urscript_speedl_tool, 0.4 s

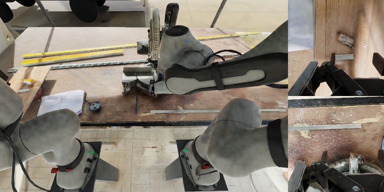R 97 519 391, 0 100 6, -100 0 -1, 88. L -798 512 447, 0 100 0, -99 0 -14, 68. Camera 705, 0 81 59, 100 1 0

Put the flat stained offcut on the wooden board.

speedl(in_tool([0.000, 0.000, 0.000, 0.00, 0.00, 0.00]), a=5) # right
rq_move(0) # right
speedl(in_tool([0.000, 0.000, -0.002, 0.00, 0.00, 0.00]), a=5) # left
rq_move(58) # left
